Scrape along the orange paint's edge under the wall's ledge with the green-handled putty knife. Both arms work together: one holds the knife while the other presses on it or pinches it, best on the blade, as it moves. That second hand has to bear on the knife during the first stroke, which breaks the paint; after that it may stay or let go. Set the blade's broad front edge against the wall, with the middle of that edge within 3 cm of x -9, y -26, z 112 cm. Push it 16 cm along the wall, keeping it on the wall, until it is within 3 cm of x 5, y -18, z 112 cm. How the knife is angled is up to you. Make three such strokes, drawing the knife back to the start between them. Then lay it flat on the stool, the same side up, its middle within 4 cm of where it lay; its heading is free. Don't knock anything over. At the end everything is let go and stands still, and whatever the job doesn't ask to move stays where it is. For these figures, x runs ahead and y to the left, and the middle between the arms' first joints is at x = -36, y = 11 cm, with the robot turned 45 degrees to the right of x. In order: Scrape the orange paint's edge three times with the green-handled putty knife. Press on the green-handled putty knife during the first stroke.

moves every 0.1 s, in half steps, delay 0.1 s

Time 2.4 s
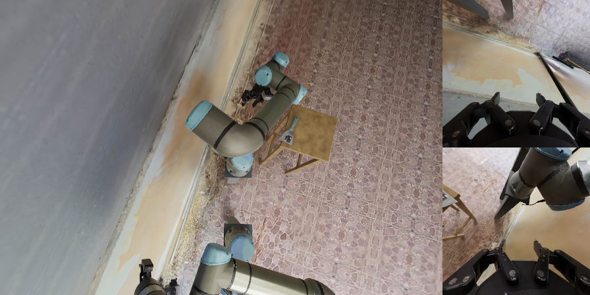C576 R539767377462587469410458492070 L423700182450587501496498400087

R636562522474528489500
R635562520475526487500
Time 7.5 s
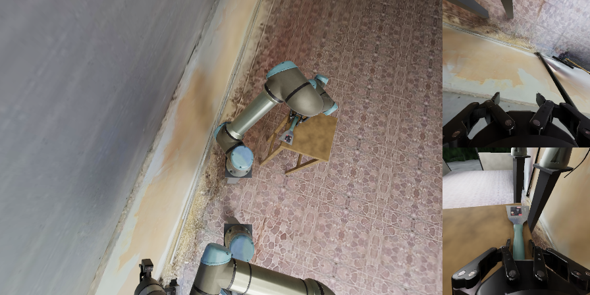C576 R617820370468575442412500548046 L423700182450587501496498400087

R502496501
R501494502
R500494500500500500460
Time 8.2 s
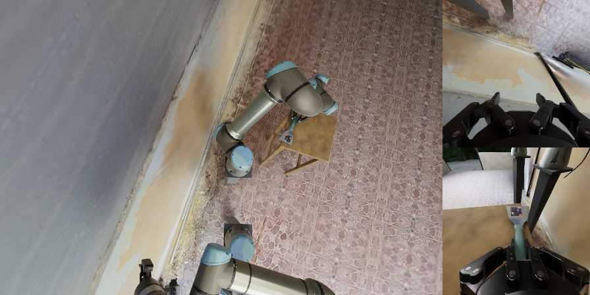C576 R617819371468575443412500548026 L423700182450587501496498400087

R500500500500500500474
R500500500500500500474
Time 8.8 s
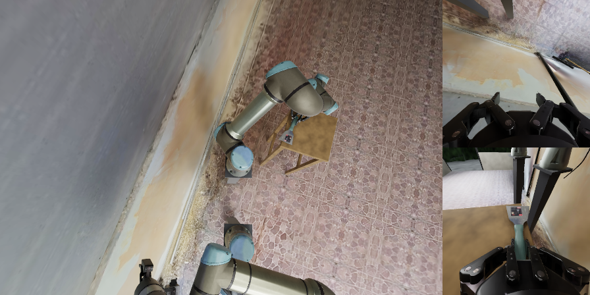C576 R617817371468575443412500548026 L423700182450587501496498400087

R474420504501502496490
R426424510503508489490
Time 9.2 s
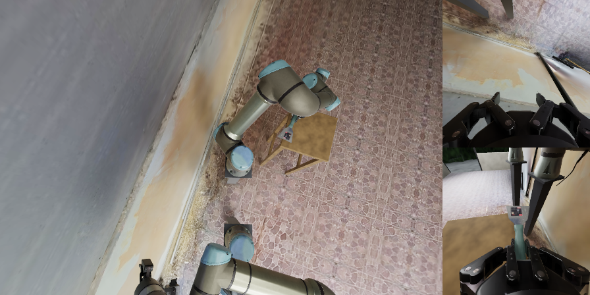C576 R606804372470578445415504552026 L423700182450587501496498400087

R357464511504514480490
R357466509506514477490
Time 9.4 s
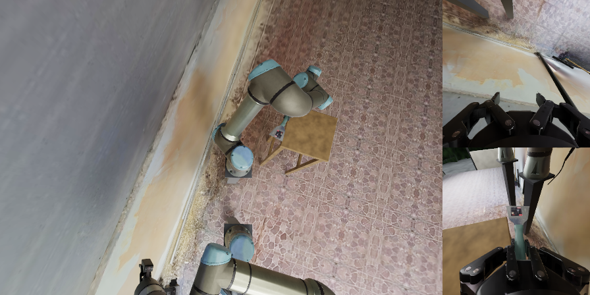C576 R593801373473581447418509556026 L423700182450587501496498400087

R359466509506512477490
R359468502505512475490
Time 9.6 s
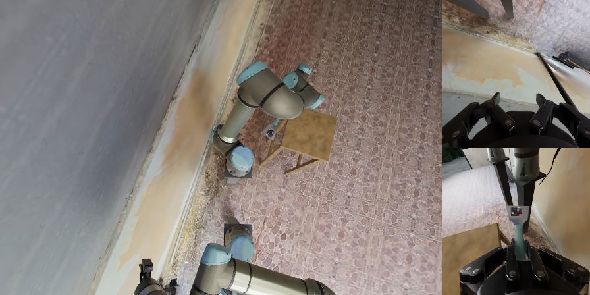C576 R577797374478584450421515560026 L423700182450587501496498400087

R358470500504512478490
R357472495504512478490
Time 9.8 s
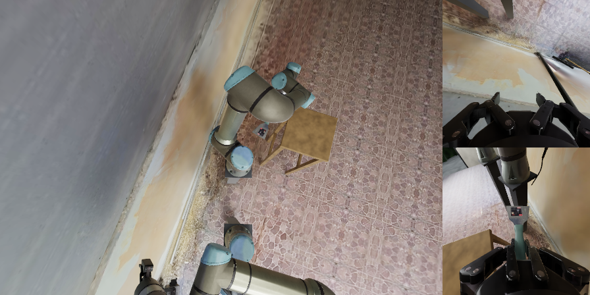C576 R565794374482586452425520563026 L423700182450587501496498400087

R356472493506512477490
R356474484505510475490
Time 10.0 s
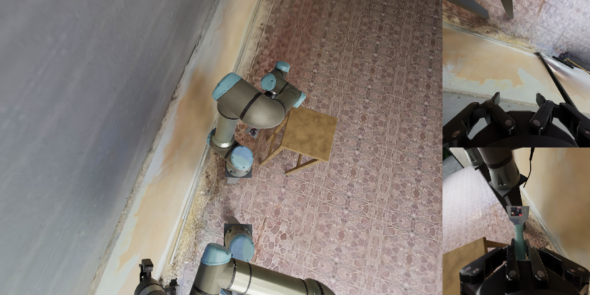C576 R555792373486587454428523565026 L423700182450587501496498400087

R356476480505510475490
R360478471505508475490
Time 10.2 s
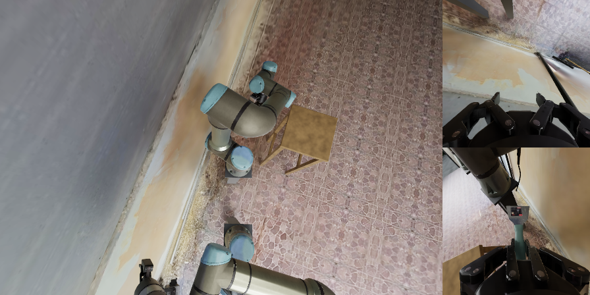C576 R542790372491589456432527568026 L423700182450587501496498400087

R361478466505508475490
R362480455503508476490
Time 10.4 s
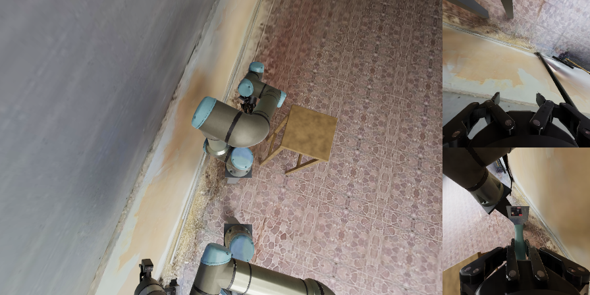C576 R529788369497591458436531570026 L423700182450587501496498400087

R364480451504508478490
R369478439504506478490
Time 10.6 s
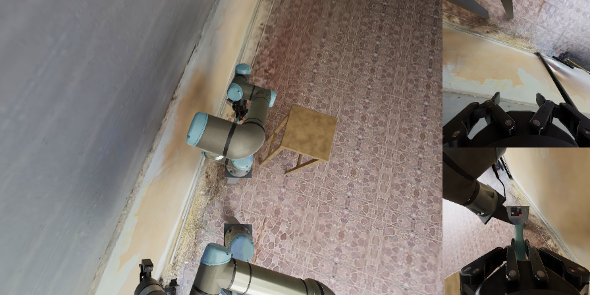C576 R517786365503591458440535572026 L423700182450587501496498400087

R374474433505506475490
R381470421505506475490
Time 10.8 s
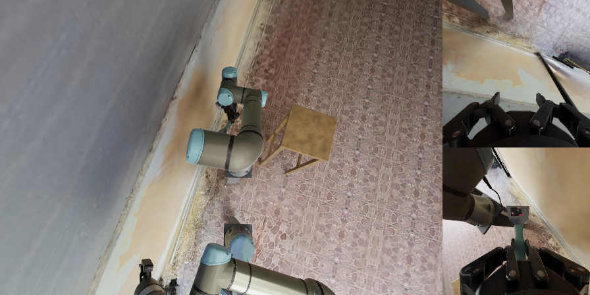C576 R505783359509591460444538574026 L423700182450587501496498400087

R385466415506506477490
R397458405505508482490 L493500512502504499500
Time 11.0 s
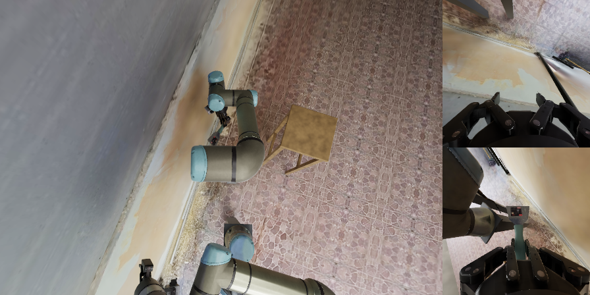C576 R495780351515591462449540576026 L423700182450587501496498400087

R404452401506510484490 L488502524504506501500
R419444395506512486490 L476502551510512499500
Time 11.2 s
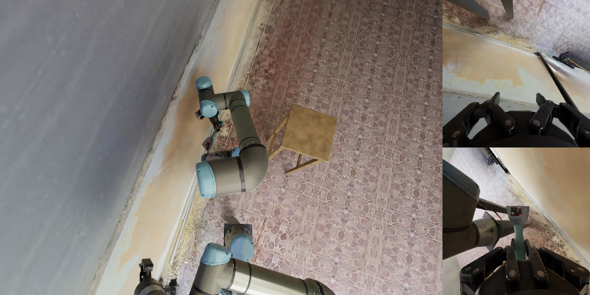C576 R486776343519591462453542578026 L422700184450587502494499400087

R424440391505512488490 L470504569515518500500
R437432387502516493490 L464506596516524497460
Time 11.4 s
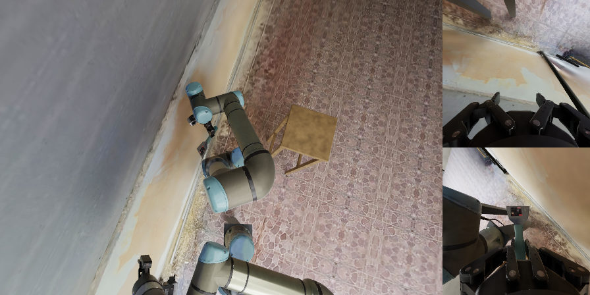C576 R479771333521591463458542580026 L420701190451587508489504401087

R443428384501520498490 L465504608516528499460
R451426383500524500490 L469504622516528497460
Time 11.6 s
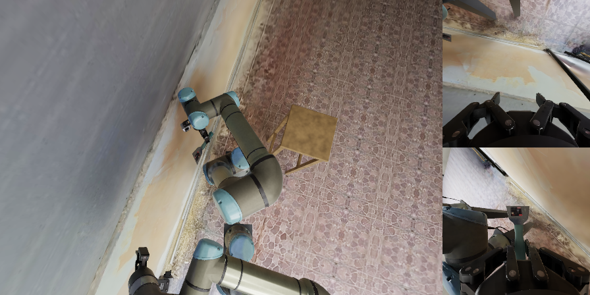C576 R474764322520591463463542583026 L417701199452586517481509402071

R455424382498526501490 L476498622516530497460
R457424383494530502490 L484492624515528495460
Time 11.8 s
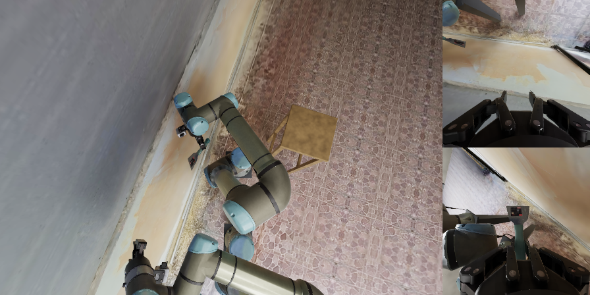C576 R469758312517591461470542585026 L414701210455586525473514405046

R457422381492532502490 L491488624513528494460
R451422383488540503490 L501494625511526495462
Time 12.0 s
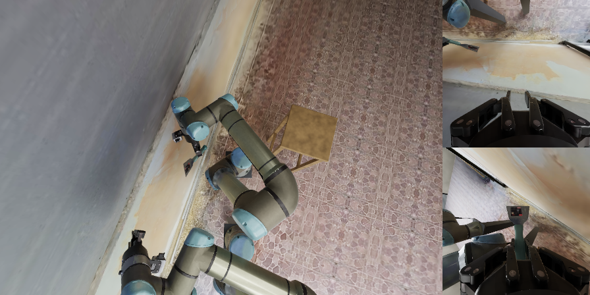C576 R466751301512590457478544587026 L413700221459585533465519408023

R445420385485546505490 L506500625509526495477
R443422398479554508490 L513526615510524499492
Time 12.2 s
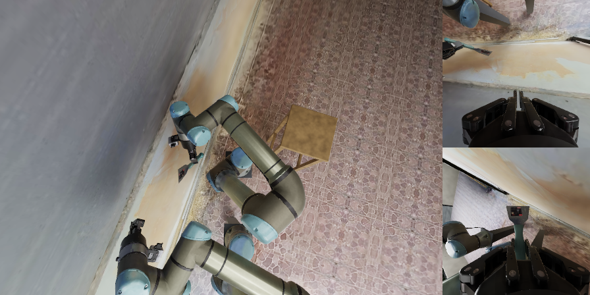C576 R461744291504588452490548587026 L414700232463584539457522412000

R442424409478556509490 L515548608511524503500
R450440436478552511490 L517576591514520506500
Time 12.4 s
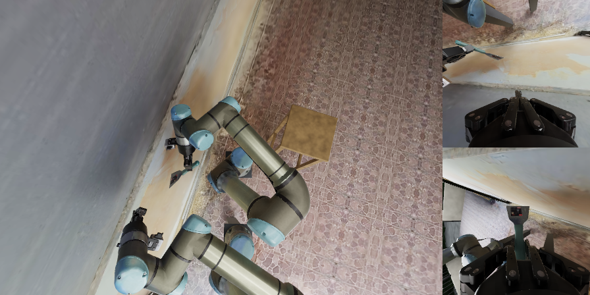C576 R454735280490583446507555583027 L415705244466582546449525418000

R458452456481546512490 L512588582515516510500
R454470480486534510490 L504600570514512511500
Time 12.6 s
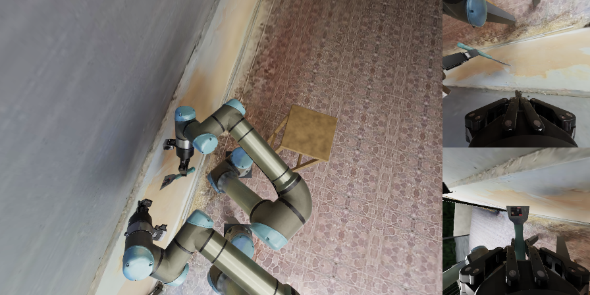C576 R451732277482580443514559580027 L416711250466580550446527421000

R447478491492526507490 L498602565512510513500
R448492499497512503490 L492590550509508510500
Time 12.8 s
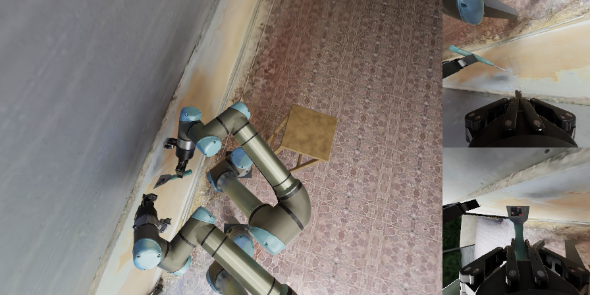C576 R446729276473578443520562576027 L416722257464575555441528424000

R456498500 L492578542509506510500
R466502500 L492556529506504507500
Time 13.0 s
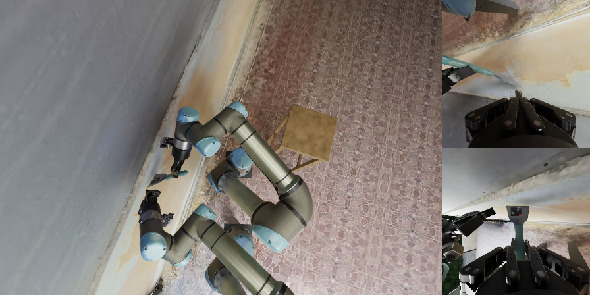C576 R443729276472578444520562576027 L415727260464573557440528426000

R473502500 L496548522506504505500
R481500499 L498530513
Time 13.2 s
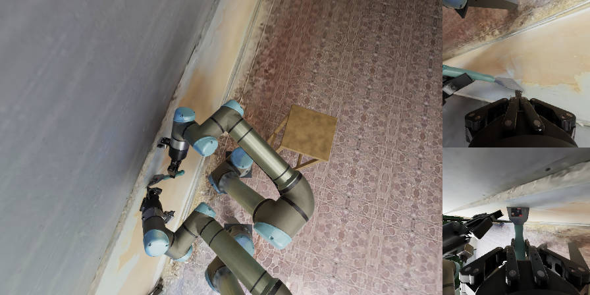C576 R440729276473578443520562576027 L415733262463571560438529427000

R485500500 L498524509501502504500
R492500500 L499510504
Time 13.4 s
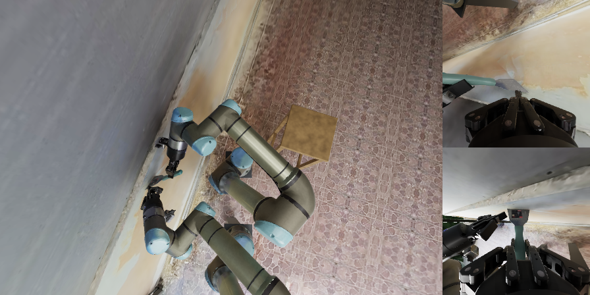C576 R439729276473578443520562576027 L414734263463571560438529427000

R494500502 L501506502
hold
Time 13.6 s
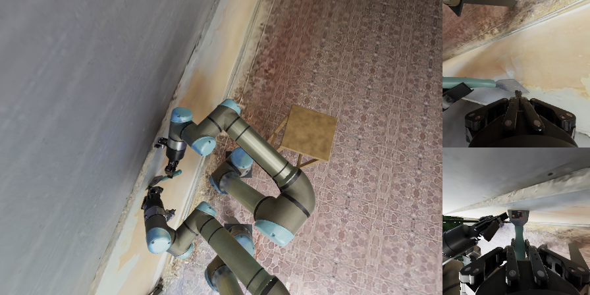C576 R438729276473578443520562576027 L414735263462571560437528427000

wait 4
L500502500
L502504499
L502506499
L504506499
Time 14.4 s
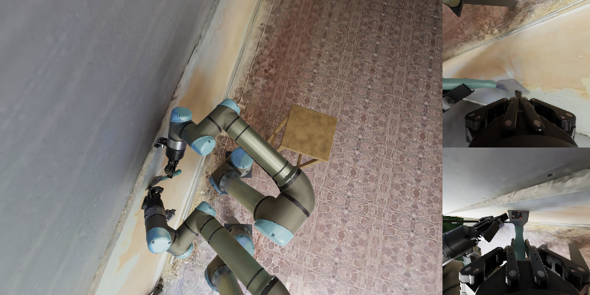C576 R438729276472578443520562575027 L415735263462571560437528427000

L502504499
L504504501
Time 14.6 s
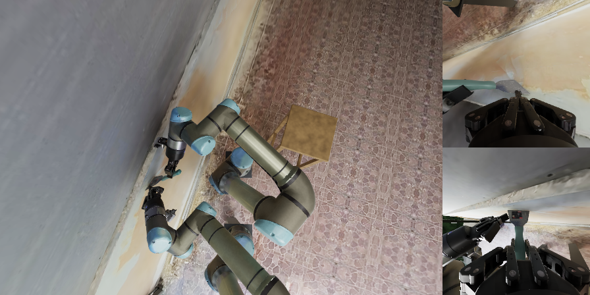C576 R438729276472578443520562575027 L415736263462571560437528427000

hold
L502504501
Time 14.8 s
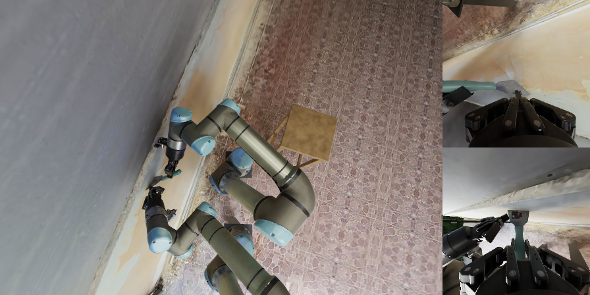C576 R438729276472578443520562575027 L415736263462571560437528427000

L501504504
L501504504
